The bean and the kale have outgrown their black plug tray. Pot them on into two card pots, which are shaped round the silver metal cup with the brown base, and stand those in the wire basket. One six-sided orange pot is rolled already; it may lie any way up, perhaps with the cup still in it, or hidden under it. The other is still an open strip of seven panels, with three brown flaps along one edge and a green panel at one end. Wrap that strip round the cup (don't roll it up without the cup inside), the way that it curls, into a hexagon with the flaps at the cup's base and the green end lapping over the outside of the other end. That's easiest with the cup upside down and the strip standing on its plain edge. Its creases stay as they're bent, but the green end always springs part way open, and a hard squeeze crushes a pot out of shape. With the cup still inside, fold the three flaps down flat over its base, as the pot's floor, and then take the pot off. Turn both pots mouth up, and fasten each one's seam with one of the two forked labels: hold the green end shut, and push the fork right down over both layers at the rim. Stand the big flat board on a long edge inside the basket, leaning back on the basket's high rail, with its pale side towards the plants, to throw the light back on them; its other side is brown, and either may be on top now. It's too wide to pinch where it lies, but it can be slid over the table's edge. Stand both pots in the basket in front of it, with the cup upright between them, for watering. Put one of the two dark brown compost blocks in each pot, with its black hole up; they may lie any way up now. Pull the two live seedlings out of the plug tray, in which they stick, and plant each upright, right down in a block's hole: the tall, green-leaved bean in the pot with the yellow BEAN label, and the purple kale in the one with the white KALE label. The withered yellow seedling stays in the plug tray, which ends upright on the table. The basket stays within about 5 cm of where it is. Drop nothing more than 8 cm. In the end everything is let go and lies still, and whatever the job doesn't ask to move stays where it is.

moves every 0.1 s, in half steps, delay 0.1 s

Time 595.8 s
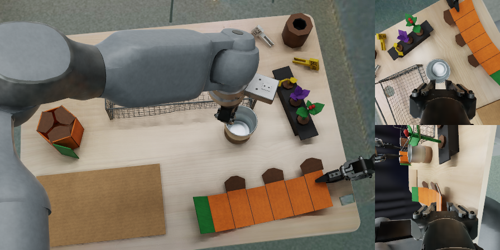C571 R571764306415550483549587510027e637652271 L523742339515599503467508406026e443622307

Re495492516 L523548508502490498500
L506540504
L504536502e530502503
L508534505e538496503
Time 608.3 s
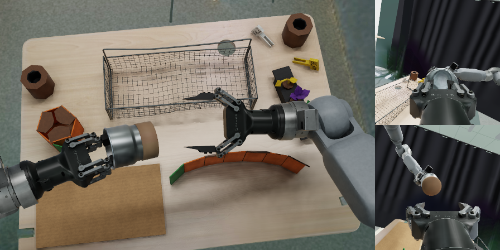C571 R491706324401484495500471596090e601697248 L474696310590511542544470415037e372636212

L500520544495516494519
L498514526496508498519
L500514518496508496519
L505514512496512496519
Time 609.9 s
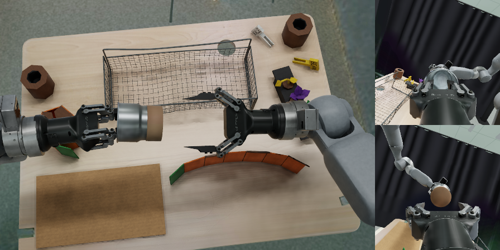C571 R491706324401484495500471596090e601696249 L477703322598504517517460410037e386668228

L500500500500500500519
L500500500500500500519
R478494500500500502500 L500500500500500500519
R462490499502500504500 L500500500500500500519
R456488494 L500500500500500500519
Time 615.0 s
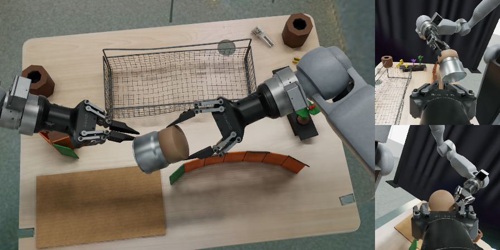C571 R489704311410523463457455578068e610685267 L474713318592539490495487401011e384660242

R525510464521478470490 L550516502525524514500
R529512464521478470490 L546518502525524514500e511492541
R532508473520482474490e529444541 L536528501525524516490e509486541
R538510479520482474490e535436541 L534532501525524518490
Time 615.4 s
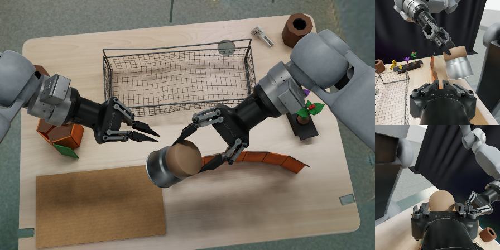C571 R494707304423546456437456564067e616676275 L483718319584552483479502402008e387661251

R550518480523484470490 L534530501525524516500
R552520482523484470490 L532524503527524514500
R556520483522484472490e528444522 L530526507527524514500
R553520486522486472490e528436526 L530526507525524514500e515488537
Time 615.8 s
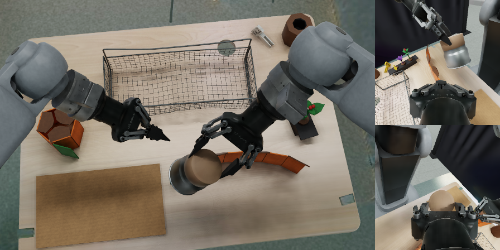C571 R503711300439567457422462550067e621666281 L488725320574565481462516409000e390661257

R563526489525488470490 L530526507525524514500e515486539
R563528487525486470490 L525528508527524516500
R565532489522488472490 L528524506525524512500
R565532491522490476490e526448506 L526522506523524510500
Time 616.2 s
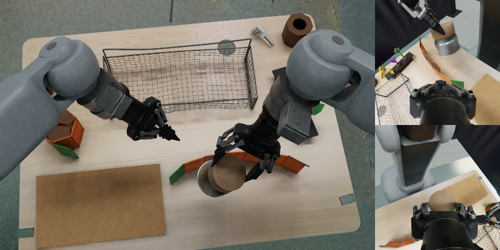C571 R514716299457583465413471539067e625657284 L493730322564575482448525419000e393659263

R549524492513494483490e525444508 L516516505515516507500
R550526496516492481490 L516516505515516507500
R558534501520492478490 L515522509521520510500
R547526492513494483490 L518514504515516507500e508492519
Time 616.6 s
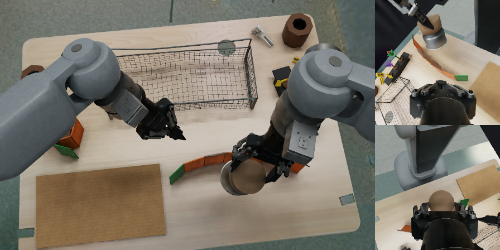C571 R527723299473594477406480529067e629649284 L496735324555582486434532432000e397660267

R543530492511496485490e514464503 L512518499508508505500e507494513
R552540496515496483490e518458500 L506528504506506504500
R567546496518496481490 L510536501506506503500
R541528493509498489490 L506524503
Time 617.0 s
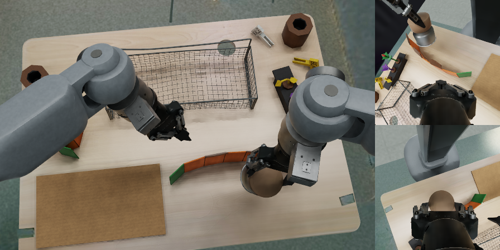C571 R537730299485598488404489524067e632644284 L499739325551585488428535439000e399660270

R537532493509498489490 L500530498
R546544500515496485490e506486499 L498540502
R553552490513496485490e508484499 L496548496
R539532495507496489490 L498532498
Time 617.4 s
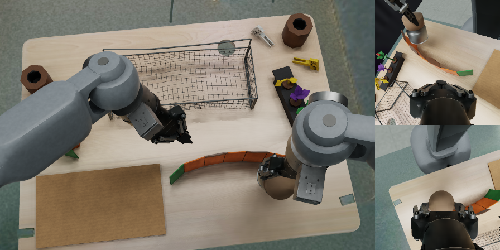C571 R546738300494600497403495522067e634643282 L500746325551585489428535440000e400662270

R524528502 L500524500
R515530513 L500524502
R515534513 L498526498
R513528511e497492506 L498522498
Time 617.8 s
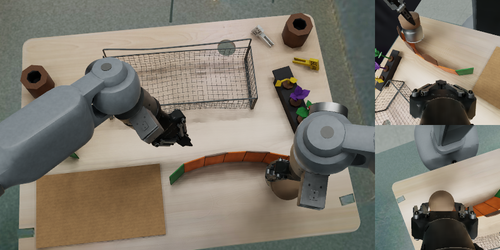C571 R550744301497600499402497520067e634642282 L500751325551585489428535440000e401664270

R511522509e497488508 L500516500
R511516509 L498512500
R509516507 L498512500
R507516507 L498512500
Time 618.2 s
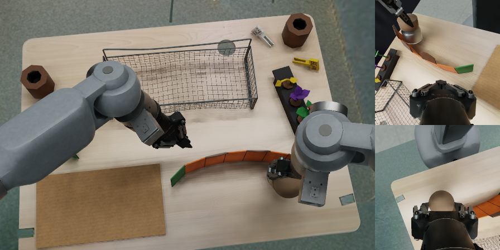C571 R552748303497600499402498520067e634641283 L499754325551585489428535440000e402665270

R508516505 L500512498
R508516505 L500512498
R506510503 L500508498
R504506498e500492504 L498504500
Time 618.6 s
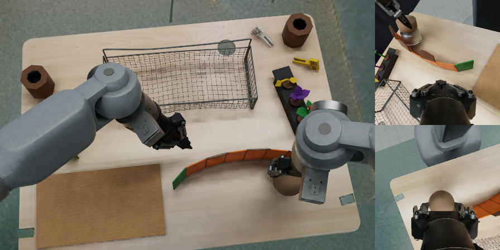C571 R552750304498600499402498520067e634641283 L500755325551585489428535440000e403666270

R502504498e500492504
hold
hold
hold
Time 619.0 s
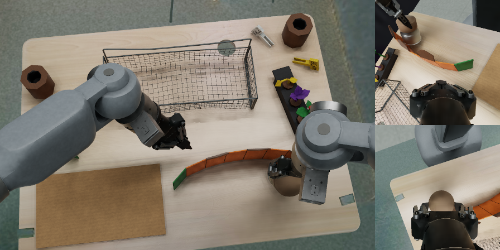C571 R553750304498600499402498520067e634640284 L499756325551585489428535440000e403666270

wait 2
R504504504488500505490
R507508511473500510490
R514508529471502512490
R513508533471504510490
R508506523484502505490
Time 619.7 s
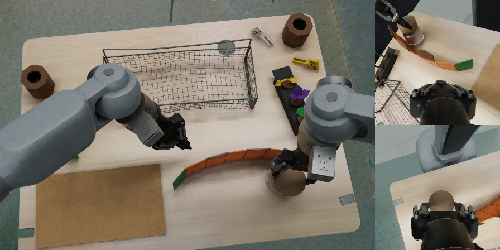C571 R553752304491597480402495520067e633640284 L499756325551585488428535440000e403666270

R508506523488502503490
R505506512483500507490
R508508519483500507490
R509510517492502503490
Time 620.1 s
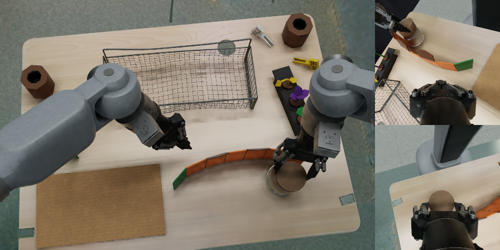C571 R554753306486594468403493521067e631640287 L499756325551585488428535440000e403666270

R507512515
R503508508
R502506504
R500506500
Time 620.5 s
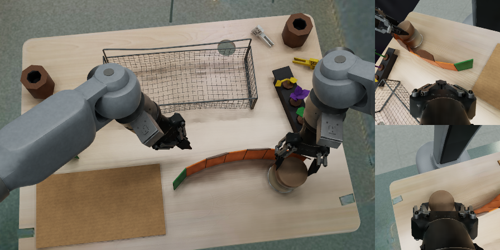C571 R555754309485593466403493522067e630641288 L499756325551585488428535440000e403666270

R500504498
R500504498
R500504498
R500504498
R500504498
R500504498
R500504498500500500524
R500504498500500500524
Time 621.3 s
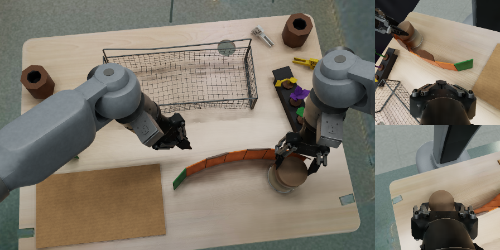C571 R555754309485593466403493522069e630641288 L499756325551585488428535440000e403666270

R502504498500500500520
R502502500500500500506
hold
hold
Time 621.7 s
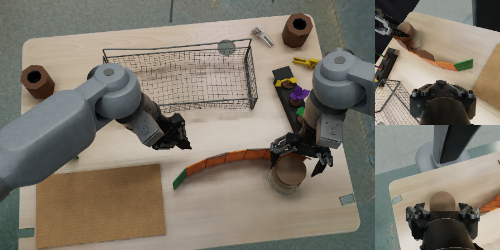C571 R555755309485593466403493522090e630641288 L499756325551585488428535440000e403666270

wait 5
R500500502510486499512
R502500504518472498512
R496498500520466500509
R498498502522466500500
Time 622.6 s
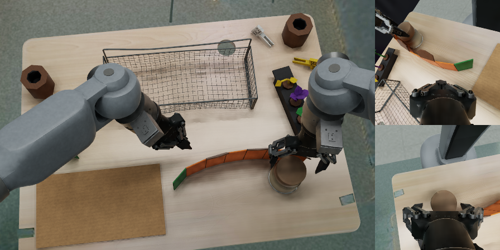C571 R556756310491596472401493509101e630641288 L499756325551585488428535440000e403666270

R498498500522466500500
R496496498522468500500
R496498498520468500500
R496498496520466500500
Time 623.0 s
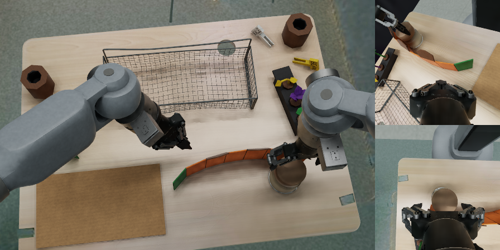C571 R557755312496599486401494487102e631640286 L499756325551585488428535440000e403666270

R496500496516466499500
R497500492512464501500e504482502
R496500496506462501500e499474512
R500496498502460500500
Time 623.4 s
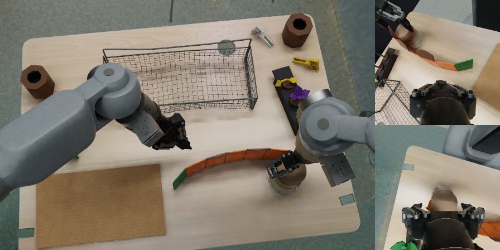C571 R556756311498600498409498460102e633639285 L499756325551585488428535440000e403666270

R496496504502460500500
R496498500500462500500
R496498500500462500500e476440542
R498496504502460500500
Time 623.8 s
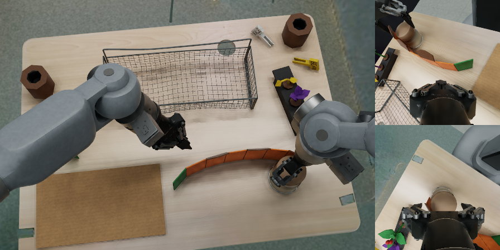C571 R556756311498600498424497436102e631634289 L499756325551585488428535440000e403666270

R501496506502460498500
R500498500500460498500e466440541
R500496504500460500500e465444537
R502496504500460500500
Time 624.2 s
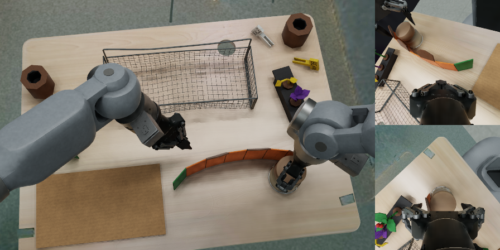C571 R555756311499600498445498416102e625623297 L499756325551585488428535440000e403666270

R502498504502476498480
R500498500500494498480e474470520
R498498500500500500472e470464524
R500496504502498500483
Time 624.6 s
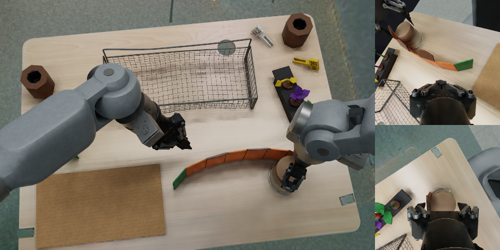C571 R555756311500600498457498410083e621617301 L499756325551585488428535440000e403666270

R500498500500498500476
R496500500500500500483e472472518
R496500500500500500486e472474518
R500500500500498500486
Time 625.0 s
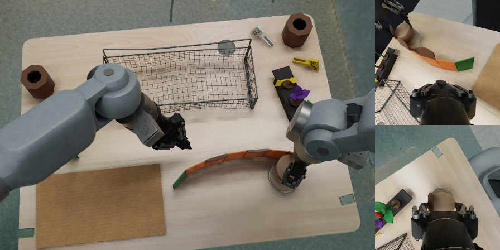C571 R555755311500600498457498410071e617613303 L499756325551585488428535440000e403666270

R500500500500500500486
hold
hold
hold
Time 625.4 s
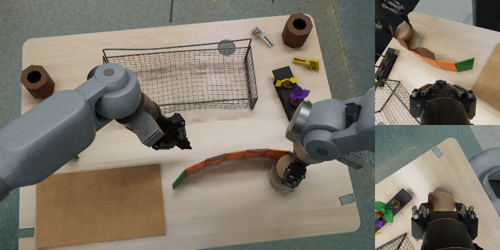C571 R555755311500600498457498410071e616612304 L499756325551585488428535440000e403666270

hold
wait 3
R502492502498500502490 L503494486
R502486504494500503490 L506488472500498500500
R503482510494500503490e481454506 L507482462
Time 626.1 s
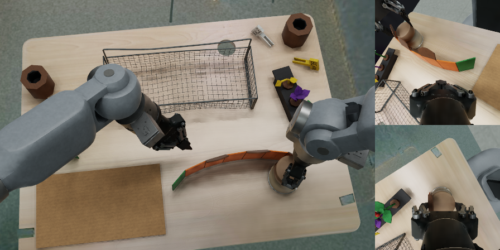C571 R555755310499600496458496410071e616610304 L500755324551585489428535440000e402666269

R505480514494500503490e469446511 L507480460500498500500
R505486514498514502490 L511488471
R505494514502528500490 L516494481
R497500506502532500490e490488505 L513498489500498500500
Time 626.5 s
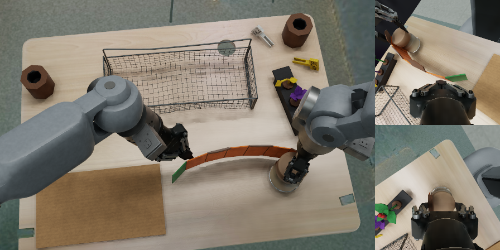C571 R556752312497600492451492413071e613604305 L501753318551585490429535439000e399665266

R492500503500534500490e479484510 L511498487
R493498507500532498490 L508500483
R491498507502532500490 L505500484
R485498507502532500490 L502500482500498500500
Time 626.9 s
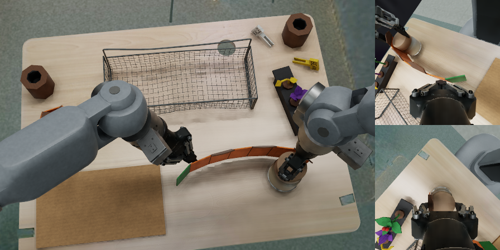C571 R555752312495600493434491426070e612603306 L503752316551585490429535438000e400666266

R484498503500532500490e494502505 L500500482
R478498502500532502490e492502505 L498500480
R480498502502532500490 L498498482500498500500
R480498502502532500490 L495498486
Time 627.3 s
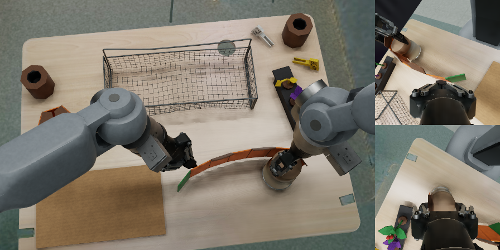C571 R551752313493600495416492446070e611605306 L503753312551585491430535437000e398666264

R476498498500532500490 L495500490
R474498500500532500490 L493500493
R472498500500532500490 L491500493500498500500
R470500499500532502490 L491500491
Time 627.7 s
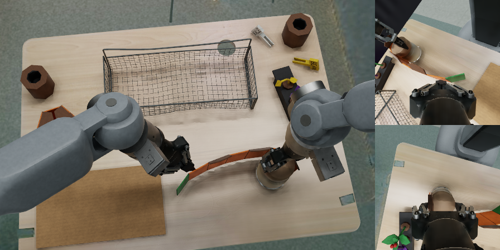C571 R548752313493600496407492465070e611607307 L502753311551586491431535437000e397665262

R470500499500532502490e504526500 L493500491
R470498499500532500490e502528502 L493498493500498500500
R470498499500534500490 L491498493
R468498499502534500490 L491498491
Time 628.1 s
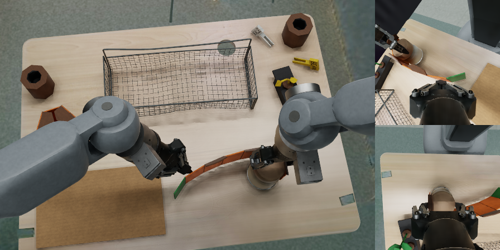C571 R542752312492600498401492492070e611612308 L500753309551586492431535436000e395665260

R468500499502532500490 L491498489500498500500
R468498497500532502490 L493498485
R468498497500532502490 L493498483500496498500
R470498501500532500490 L500498480500494498500
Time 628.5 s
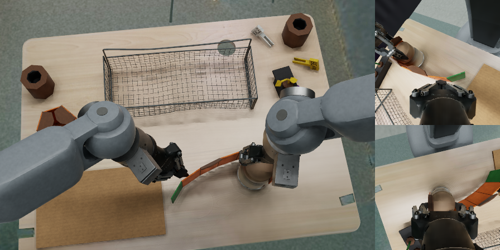C571 R536752312492600501402492516070e609616309 L498753307551585492432535435000e393664258

R468498499500532500490 L500498474500494500500
R470498501500532500490 L508496475500494500500
R470500499500532500490e496534500 L510496477500494500500e496510480
R472500502500518500490e494528501 L519498463500490500500e498514474
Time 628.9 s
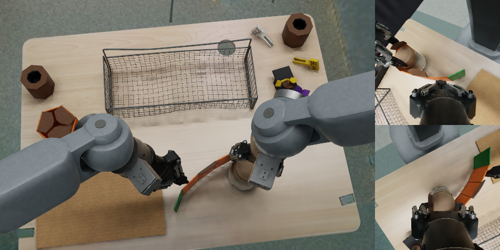C571 R531752312492600503408492539070e607621310 L498753303552586495435535432000e391664255

R472500498 L528498452500486500500
R476498500 L540496449499488494500
R476498500 L546494454499488490500
R478498500 L537498469499486492500
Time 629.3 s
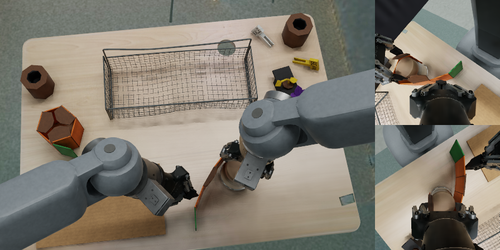C571 R526752312492600503410492543070e605624311 L504753296554584500443536426000e391667250

R480498500 L532496477501486492500
R484498499 L531496491501486490500
R484498499 L533496493501486490500
R486498501 L532498505501486492500
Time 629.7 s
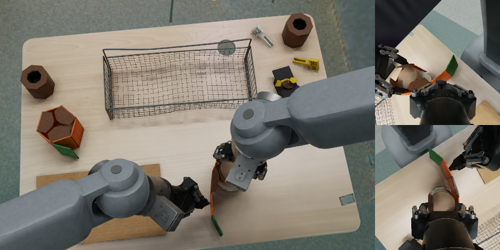C571 R523752311492600503410492543070e602625312 L509753292558582505452539422000e391669246

R488498501 L536496505501486492500
R492498501 L535496515501486490500
R492500499 L533498517501486490500
R496500502 L521500518503484492500
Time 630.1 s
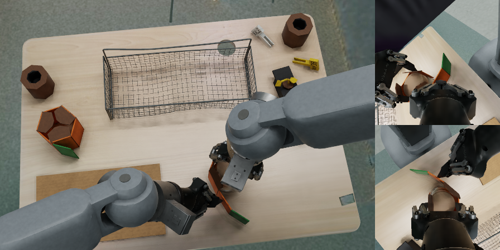C571 R521752311492600503410492543070e600626313 L517752294562577513463543417000e394673244

L513500511501484492500
L509500509501486492500
L509498513503488494500
L507500513503490494500
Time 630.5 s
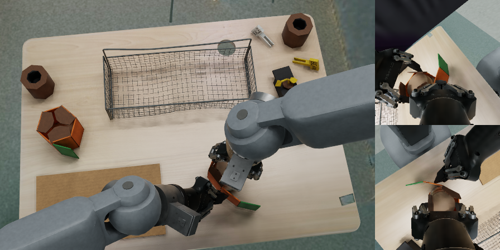C571 R521752311492600503410492543070e600626313 L520753296565574520474546415000e395676241

L505498512503490494500
L503500512500490498500
L503498512500490500500
L503496514500490498500e511514485
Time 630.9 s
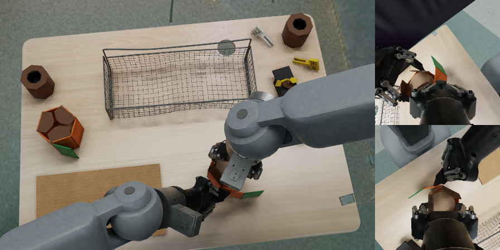C571 R521752312492600503410492544070e600626313 L521753297565572524480547414000e396677239

Re506508497 L501498514500490498500e509514483
Re506508497 L498498500500492500500
R498500496 L493496483
R500504496 L480486480
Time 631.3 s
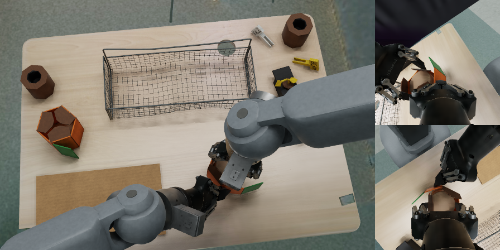C571 R521752312492600503410492544070e601627313 L521753299564572528486547413000e397680236

R500508500 L469480483
R500510502 L471476489
R502506504 L487482493
R502506504 L488486495
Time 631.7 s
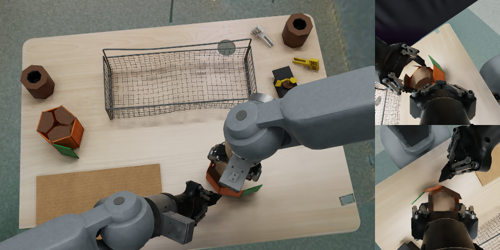C571 R520753311492600502410492544070e600627313 L516750295563572529486547413000e393675233

R502506504 L486488495e491492483
R502506504 L484488495e490492481
R502504504 L488488495
R500504504 L488488497
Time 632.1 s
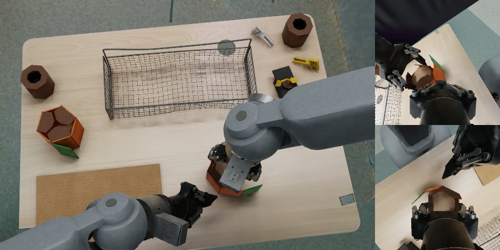C571 R520754311492600502410492544070e600628313 L513748294563572529486547413000e391674230

R500506502 L488490495
R502506502 L489490493
R502504502 L494492496
R502502504 L498494500
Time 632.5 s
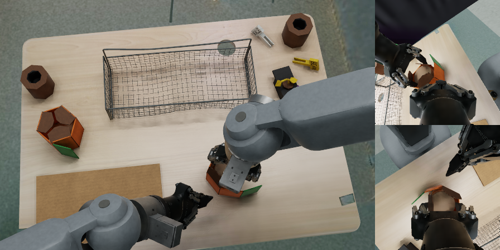C571 R520754311492600502410492543070e600628313 L511747294563572529486547413000e389671229

R502502504
R502502504
R502500504
hold
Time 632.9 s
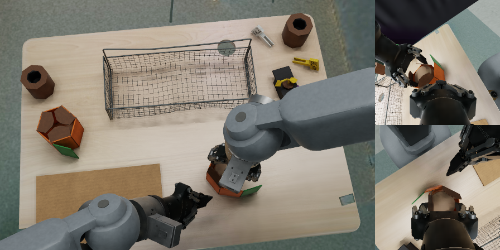C571 R520755311492600502410492543070e600628313 L510747294563572529486547413000e388671229

hold
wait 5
R500500500500500500514 L478488504489500493522
R502500500 L453474508475498486522
R502500498500500500506 L447480532473496486540
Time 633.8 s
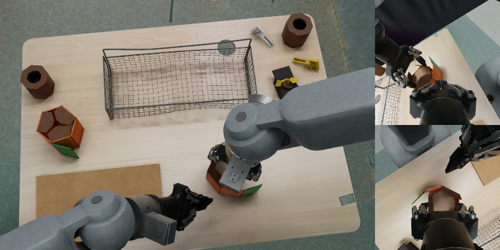C571 R521755311492600503410492543075e600629313 L509744292567570523488541410010e387669229

L467490537473496486527
R500480498 L484504541473496486536
R500460498 L496510548473494486524
R500442502 L502516550471494486535
